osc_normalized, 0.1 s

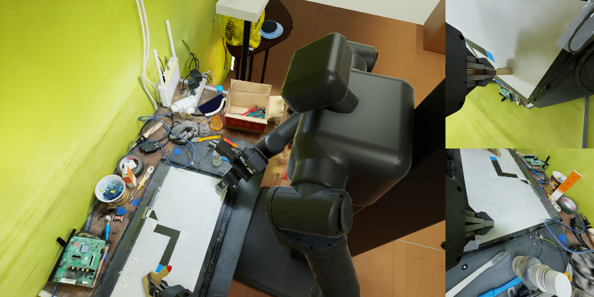R 265 50 31, 48 31 -82, -17 -89 -43, 0. L 325 454 60, 83 -16 -53, 52 55 65, 12. Camera 95 436 1009, 20 -48 -85, -93 -37 0

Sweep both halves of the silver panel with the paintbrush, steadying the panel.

[0.000, 0.000, 0.000, 0.000, 0.000, 0.000, 1.00, -0.045, -0.050, 0.000, 0.001, 0.003, -0.004, 1.00]
